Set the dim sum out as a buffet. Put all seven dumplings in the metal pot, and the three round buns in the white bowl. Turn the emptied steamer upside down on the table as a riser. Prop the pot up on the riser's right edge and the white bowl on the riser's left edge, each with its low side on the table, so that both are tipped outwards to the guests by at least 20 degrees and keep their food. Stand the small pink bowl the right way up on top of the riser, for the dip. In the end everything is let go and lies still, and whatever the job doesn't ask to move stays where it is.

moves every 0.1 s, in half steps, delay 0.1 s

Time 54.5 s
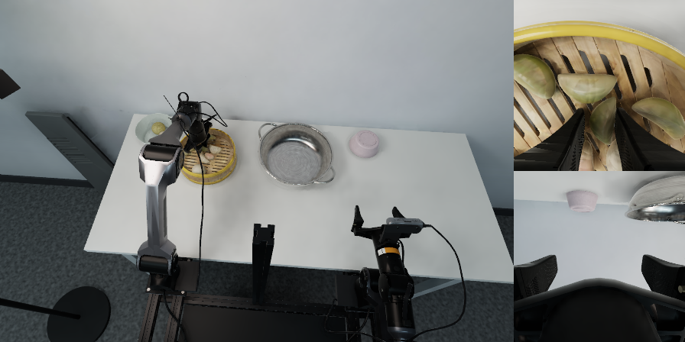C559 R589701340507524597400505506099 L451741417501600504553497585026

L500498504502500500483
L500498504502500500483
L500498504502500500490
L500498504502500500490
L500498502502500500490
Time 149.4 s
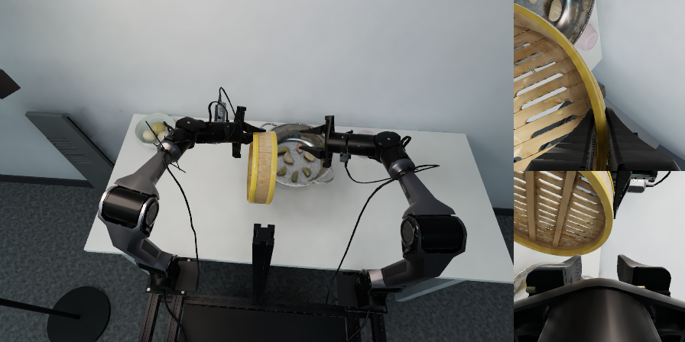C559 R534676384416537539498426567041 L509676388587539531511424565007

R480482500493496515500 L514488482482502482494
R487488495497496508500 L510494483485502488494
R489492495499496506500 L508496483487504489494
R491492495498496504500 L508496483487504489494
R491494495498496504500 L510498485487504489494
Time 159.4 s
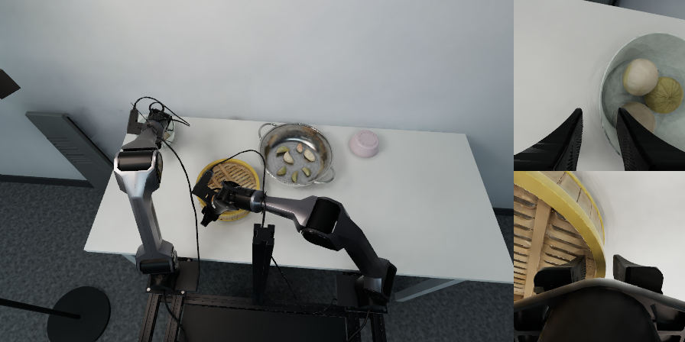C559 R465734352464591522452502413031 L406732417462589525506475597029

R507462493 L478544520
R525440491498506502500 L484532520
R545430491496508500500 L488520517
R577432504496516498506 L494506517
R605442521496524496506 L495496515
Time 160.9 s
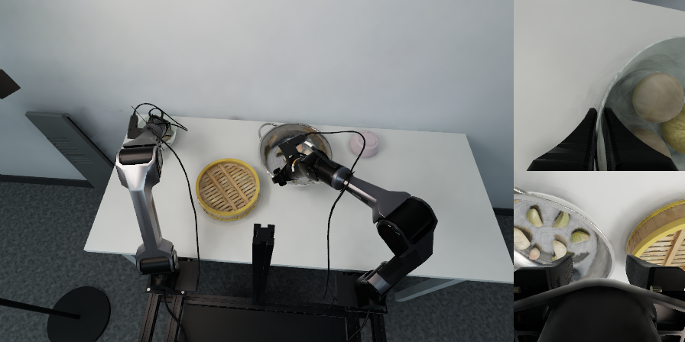C559 R530714379479588543412502452064 L402741419462589524506476597006

R660512570500540500510 L499440510
R658514568498540502507 L499446512506500501495
R656514566498540504510 L499458514508500501495
R656514568498540504507 L499466512508500501495
R654514571500540504510 L499468514508500499495
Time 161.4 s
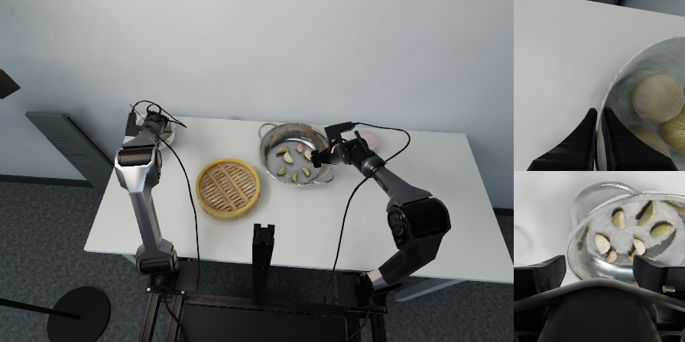C559 R564713394493587549402504479080 L402737418462590522506479598006

R654512573500542504507 L500468516508500499495
R652514573501542506510 L499468514508500501495
R652514571499540506507 L499472512508500501495
R631532563497534506507 L499480508506500501495
R612548555497530506500 L501490506
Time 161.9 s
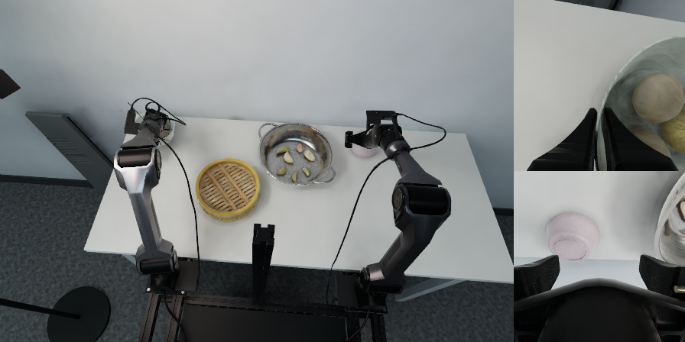C559 R597713410506585553400503507095 L402734419462589524506476597006

R571572543495520507500 L500496504
R542586538495514507500
R517580528497508506500
R506566519496506504500
R501542510498504504500
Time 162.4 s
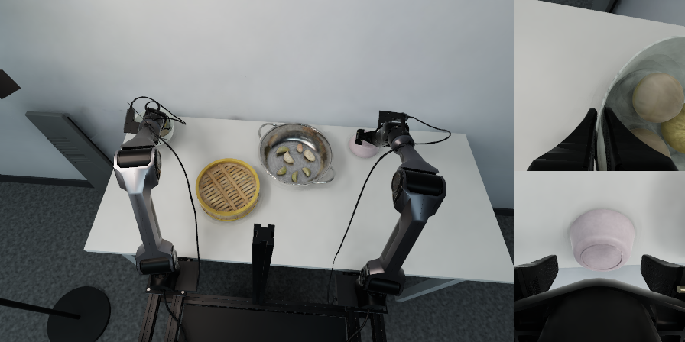C559 R610726418511586550401502517097 L402733419462589525505475597006

R501524506498504504500
R500516502
R500514500
R500514500
R500514500
R500512500
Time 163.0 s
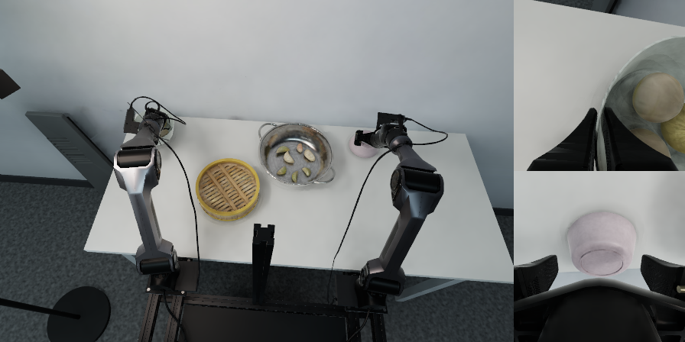C559 R610728419510586550402502518097 L402733419461589525505475597006

R500508500
R500504500
hold
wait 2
L503502486497500494495
L507502471497500490495
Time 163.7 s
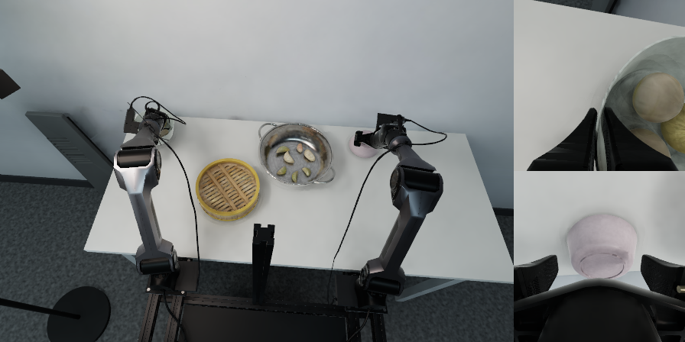C559 R610730419510586550402501518097 L402733419462589525505475597006

L518498444494502483495
L522498419489500475495
L530498398487500467495
L538496385486500461495
L548500376486500457495
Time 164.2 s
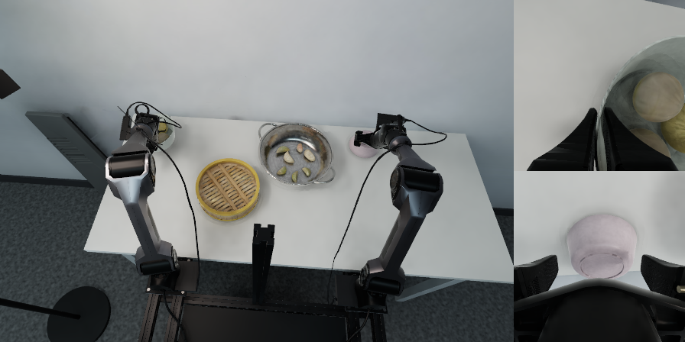C559 R610730419510586550402501518097 L406730408475594523502477597006

L553502374487500453495
L561506375489500451495
L566508377491500449495
L572510380493500448495
L576510384494502446495
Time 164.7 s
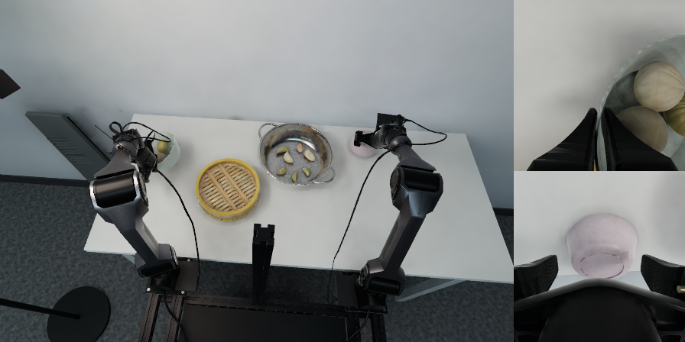C559 R610730419510586550402501518097 L416727384504598518494482598006

L579514391497502448495
L582516397499502450495
L578520418500502460495
L576522434500504466495
L562526457500504476495
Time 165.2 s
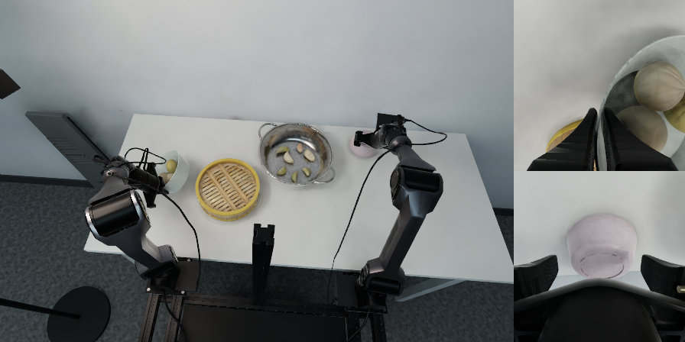C559 R610730419510586550402501518097 L429728364531593519489484598006

L551530473498502482495
L537528484497500488495
L527526491497500490495
L523520492497502492495
L521516492497502490495
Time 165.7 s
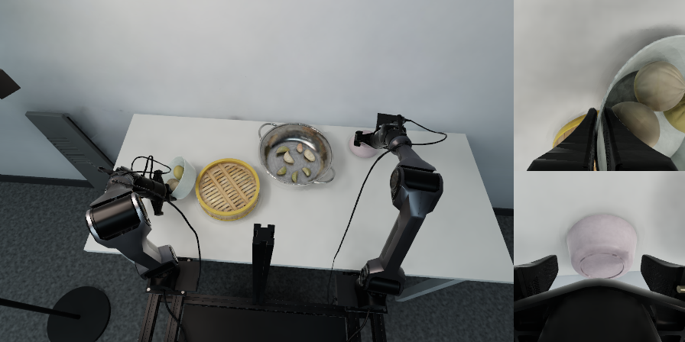C559 R610730419510586549402501518097 L434732361536591521488483598006

L521514490497502490495
L521512488495502490495
L521512486495502490495
L521512486493502491495
L517510488495502492495
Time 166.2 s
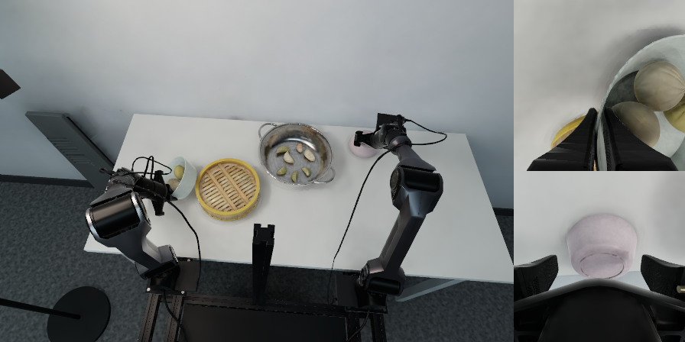C559 R610730419510586549402501518097 L435733361536591521488482598006

L513506493497502494495
L510502495
L506500497
L504500498
hold
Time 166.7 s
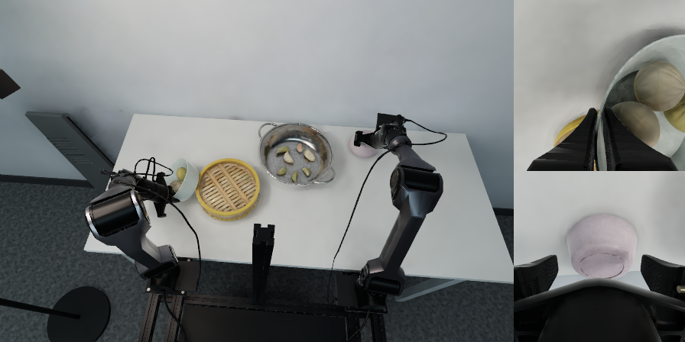C559 R610730419510586549402501518097 L437734360539590520488484598006

hold
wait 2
R503510506 L500500500500500500515
R503518512 L500500500500500500515
R504532522 L500500500500500500511
R503538532
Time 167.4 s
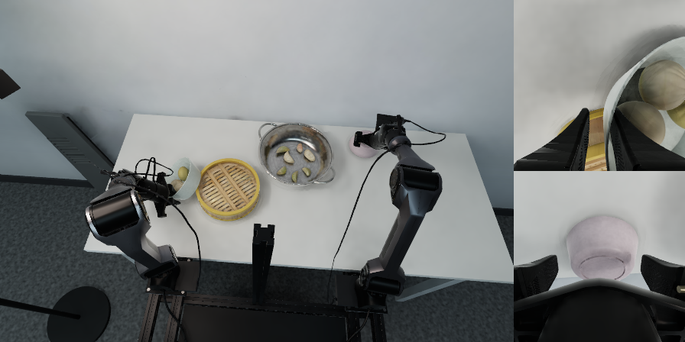C559 R610732420510587549402501519097 L437734360540590520488484598018

R506530540 L492490499
R507520544 L488478497
R507506544 L481458494
R506502538 L473444489
R503500528 L481428492504504502500
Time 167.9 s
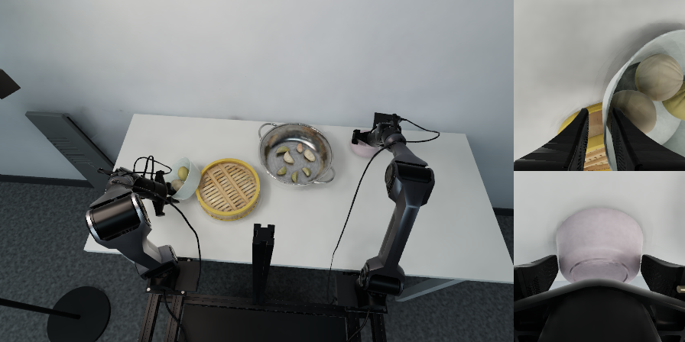C559 R612738428510586550402501519098 L436730360540589520489483598019

R502500520 L494418497506508499500
R499502510 L528404515516518496500
R498502504 L555396530521526494500
R498502500500500500482 L587392545531536491506
R496502498500500500482 L608388555537540486506
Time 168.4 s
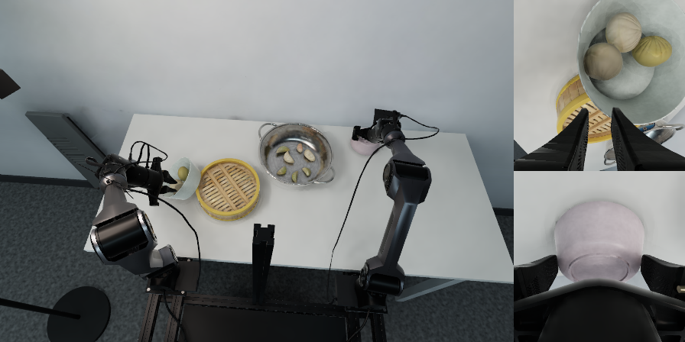C559 R613737432510586550402501519097 L441711363545586524501473596021

R496502498500500500484 L621394558540544482505
R496502498500500500484 L627398559542546482500
R496482496502500500484 L633404557544546479500
R496462496 L637410556546546477500
R495440490 L642422554548544475506
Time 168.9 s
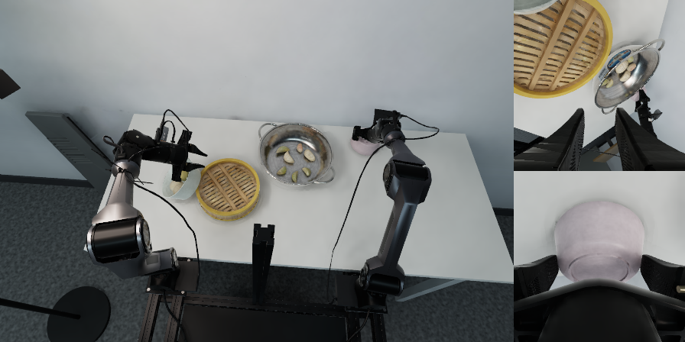C559 R613737431510586550402501519097 L467690374564571528525446580026

R495420488 L646432555550542475506
R495426490 L642446552550536475505
R495444492502500500490 L635458546548530475500
R496462496 L604474537538520480500
R496474500 L577486528529514485500
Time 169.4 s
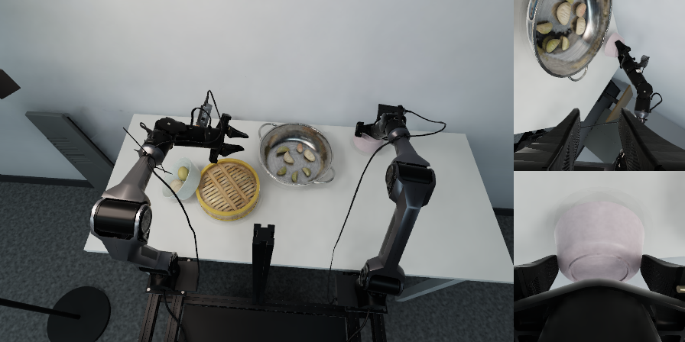C559 R612729429511587548402501520097 L497679382584549525532419549033

R498476504 L540492520517506492500
R499474506 L518496514510500497500
R499476506 L503496512
R497476506 L499496510
R498480504 L499498508
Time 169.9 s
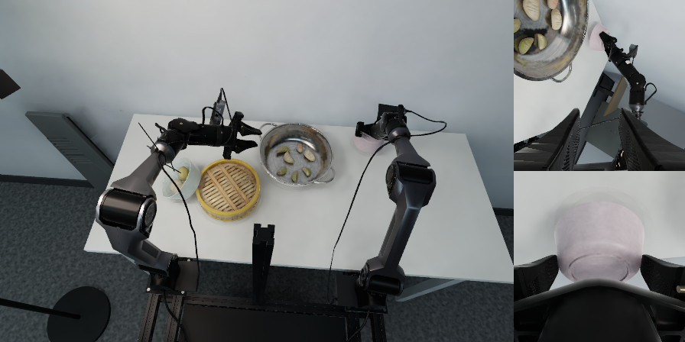C559 R612728428511587548402501520097 L504679384587542525530414540033

R498486502 L499498508
R500492500 L499498506
R500498500 L500498504
hold
hold
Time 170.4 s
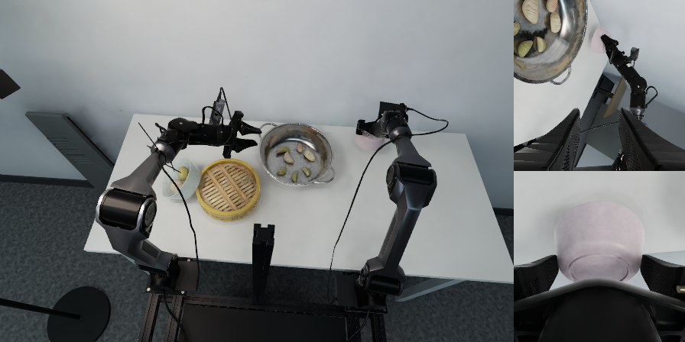C559 R612726429511586549402501520097 L504678385587542527530413540033

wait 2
R483492492499502506490
R468484485499504514490
R432466469499510530490
R403454456496514543490
R373444443494518557490
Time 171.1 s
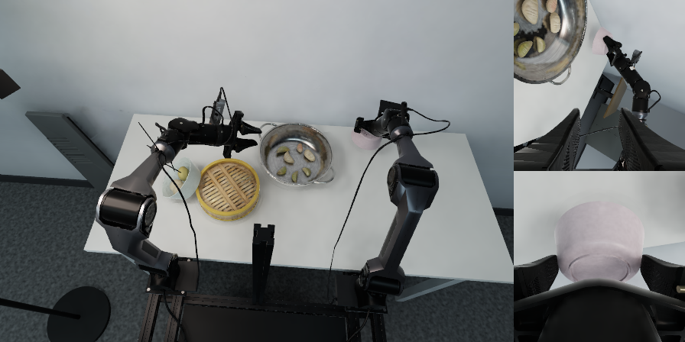C559 R606721426504587550403491524097 L504678385587542527530413540033

R359440436493520565490
R352444431489522571490
R350448427486524574490
R349454423480524576490
R349456421476524579490
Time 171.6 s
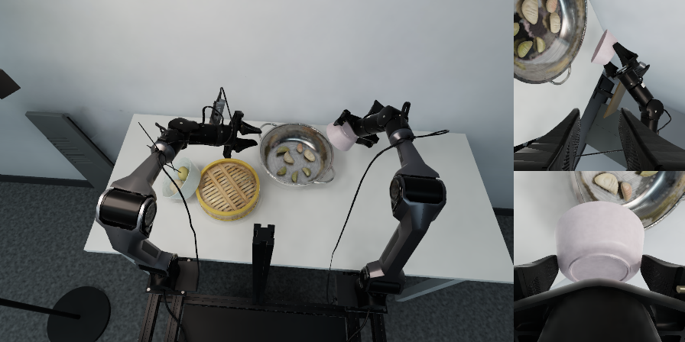C559 R578707414472583548423451540097 L504678385587542527530413540033

R349462419470522580490
R349464419466522582490
R346470415462520582490
R346474413458520583490
R357486418456518577490
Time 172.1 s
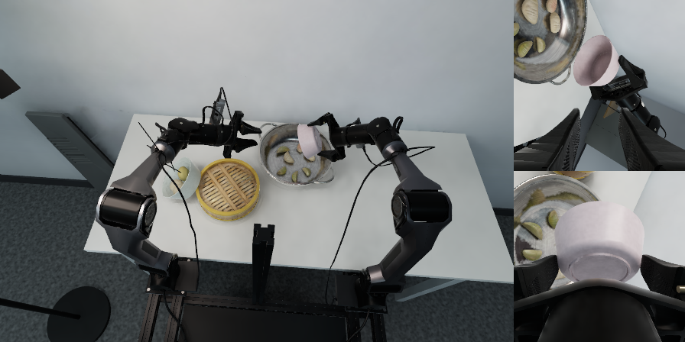C559 R547697398437566541466429562097 L504678385587542527530413540033

R367492423455518571490
R402498444464514556490
R428502461472512541490
R462502482484508524490
R485504491493504511490
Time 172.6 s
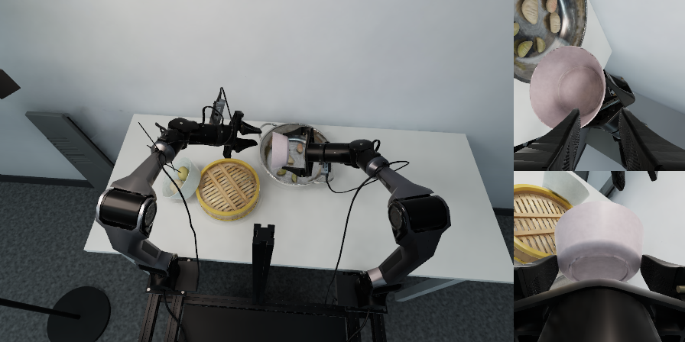C559 R524695385417544535502441581097 L504678385587542527530413540033

R496506496
R500508496
R500510496
R500510496
R500508498
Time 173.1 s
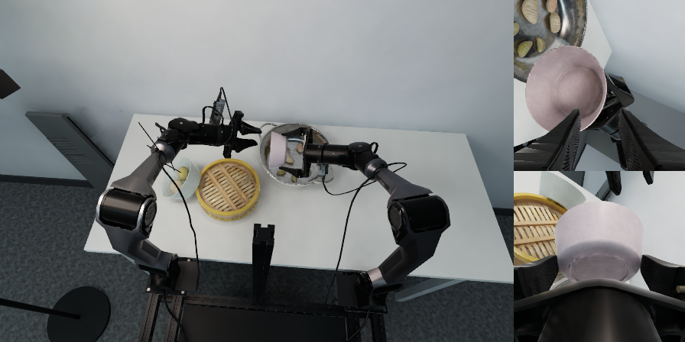C559 R523695384417542535505442582097 L504678385587542527530413540033

R500506498
R500504500
hold
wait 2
L509502505
L519506508
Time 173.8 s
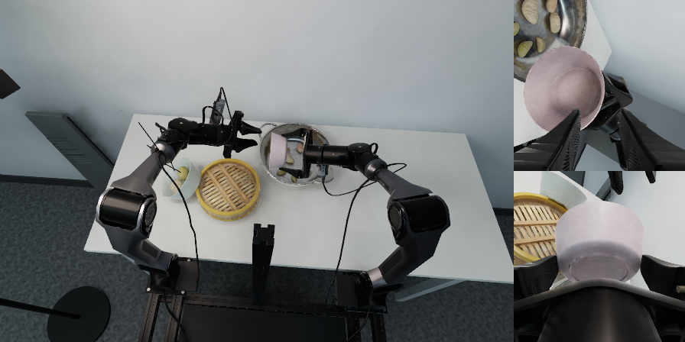C559 R523695384417542535505442582097 L504678385587542527530413540033

L535510512
L546514517
L550516519
L546518517
L542518516
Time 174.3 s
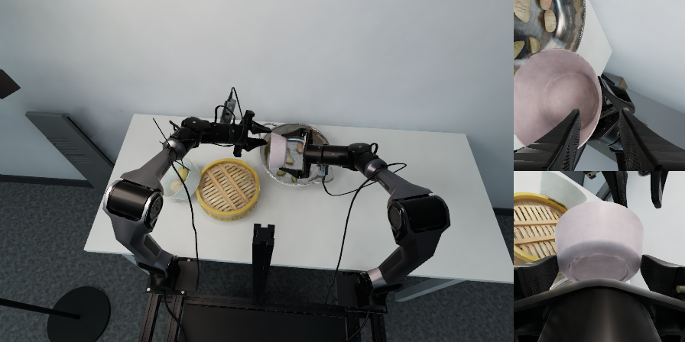C559 R523695384417542535505442582097 L513681388587542526530413540033

L540516514
L531512511
L523508510
L513504505
L504502504
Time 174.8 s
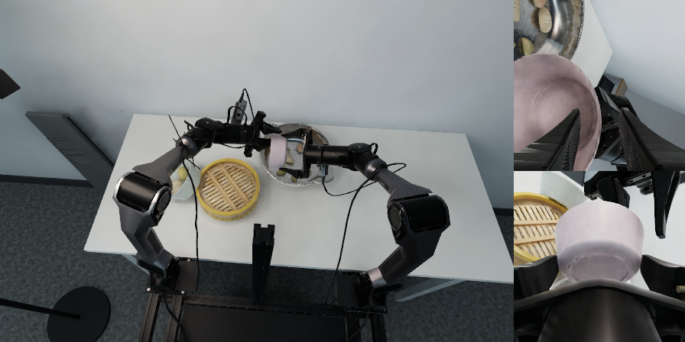C559 R523695384417543535505443582097 L520684391587542527530414540033

L502500500502500502467
L500498500502502502467
L500498500502502500481
L500496498500500500495
L500498498498500498495
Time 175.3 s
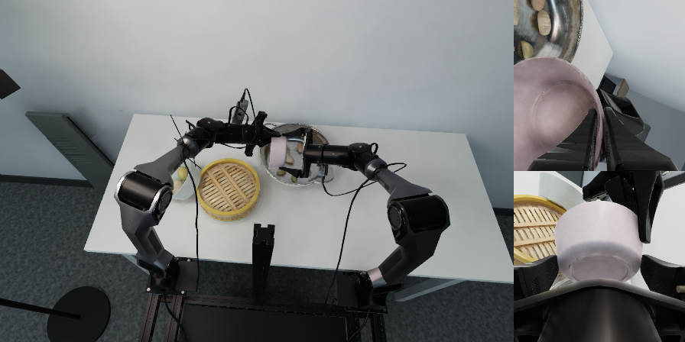C559 R523695385416542535507444582097 L520685391586543527531413538005

L500498498498500498495
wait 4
R500502498502498498514
hold
hold
hold
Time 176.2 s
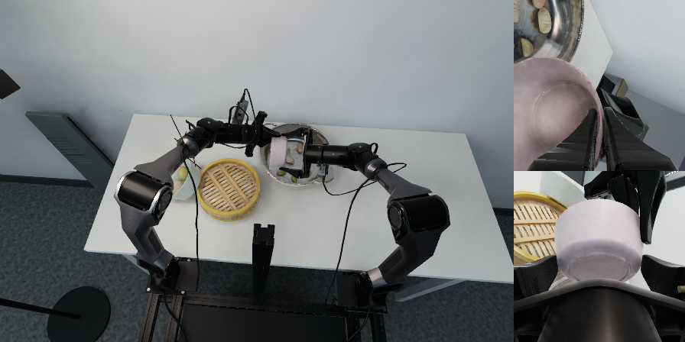C559 R523695384417542535504441581098 L520685391587542526530414541005

R498500498494502503500
R498500498494502503500
R510494495
R521488490
R534488480503496494500 L493502493511504507495
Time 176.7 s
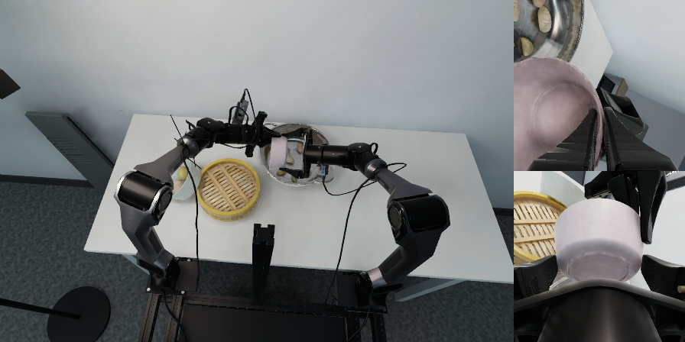C559 R523695384417543535504442581098 L520685390587542526530413540005

R545488471511490487500 L485504488519508512495
R537500468523480473494 L469518475535516527495
R525512469534470462494 L456536466548524539495
R513526469543458451491 L444550462561532550495
R505536471550452443494 L438556462568536555495
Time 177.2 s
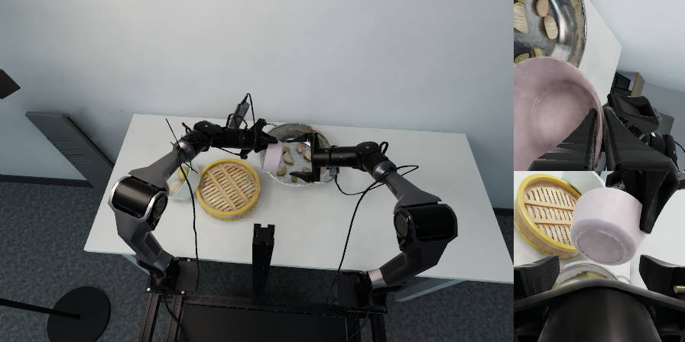C559 R529696379420552530484434573092 L516687385584548525545413518005

R502536478554448440492 L434558465570540557495
R505534485554446438494 L432558465568542557495
R509534491552444438491 L430556465566546557495
R509536493548444439493 L430556467566548557495
R512536495546440441491 L430554467564552558495
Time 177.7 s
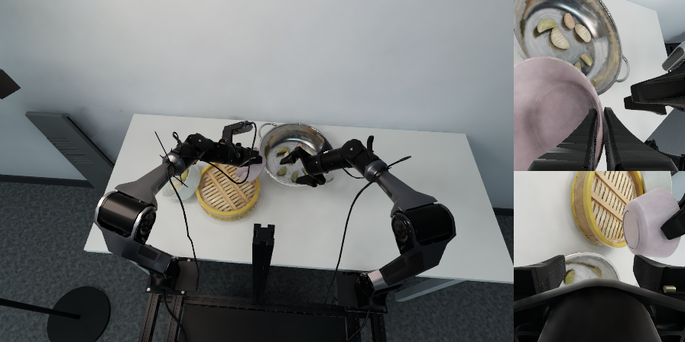C559 R529706372437575521433434533078 L504698375572565526569439462005

R514536499542438441494 L430554467560554558495
R514534503538436440491 L428552467558556558495
R515532505536434440494 L428550467556558559495
R515530505532432440492 L430550469554562557495
R514530503528430441494 L430550469552564557495
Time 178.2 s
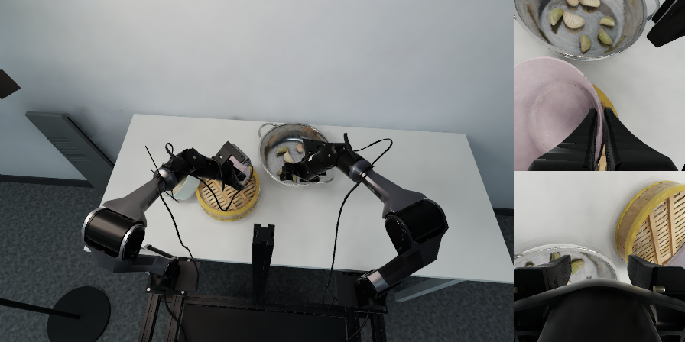C559 R531713371462590520408466480064 L491708367556578528557488419005

R515528505524428439491 L439554474543558550495
R515526507520428440493 L447556477539550544495
R515524509516426440491 L463562488527534531495
R515522510514426440494 L475566495518522520495
R513520513510424441491 L484556504509510511495
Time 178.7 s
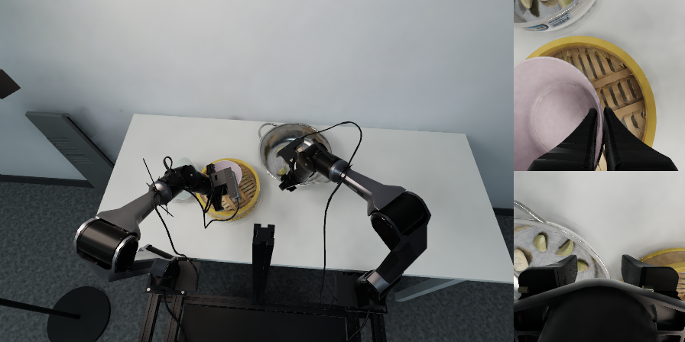C559 R533718371491597522427509432050 L480719361543585530522522405005

R509518513508424441493 L492550505505504506495
R508514515504428445492 L495534509
R506512516505434447495 L495526509
R507506513504448459500 L495516507
R507500509503462470500 L494512505
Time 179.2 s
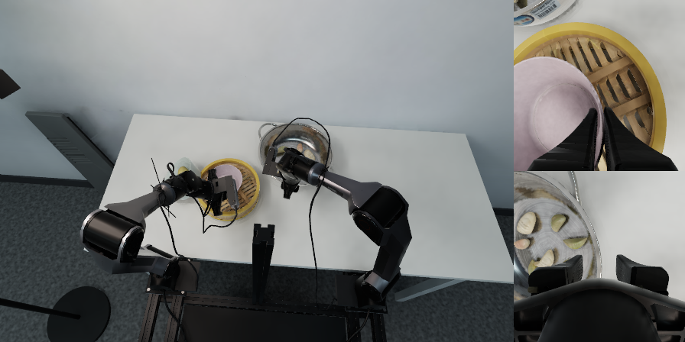C559 R533722373515595528478531408039 L480726361543585531517526405005

R505498508500480484500 L492510503
R505498506501492492500 L492510503
R504498504 L492510503
R502500502 L494510503
R504500502 L494508501
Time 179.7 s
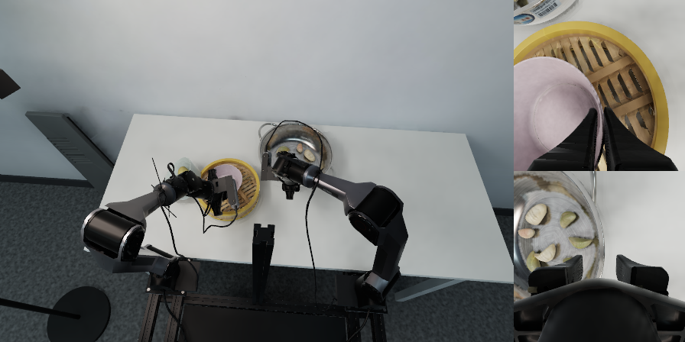C559 R533722374520593532493533406039 L480726362542585531518526405005

R504500502 L496506500
L498504500
hold
hold
hold
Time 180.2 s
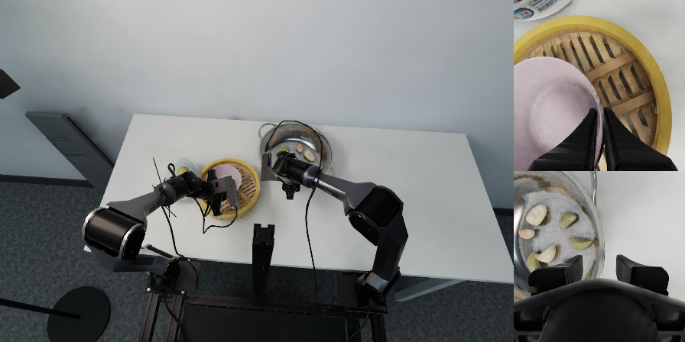C559 R534722374521593531494533406039 L479727362541585532518526405005

R505516506 L500500500500500500517
R509530509498500498500 L500500500500500500517
R512552515 L500500500500500500512
R516566520
R516570522 L498488498502500500500
R516566522 L494478497
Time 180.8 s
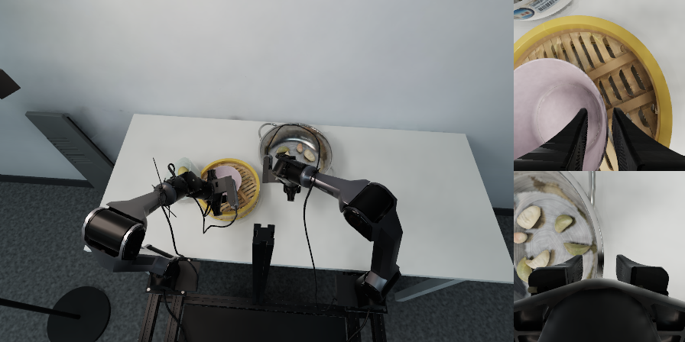C559 R536730376523593530495532405039 L479727362541585532519526405021

R512552519 L485462490
R510542515 L480448484
R505524510 L472438483502492496506
R502512504 L466432483501484494506
R502506502502500504461 L461432488501464488517
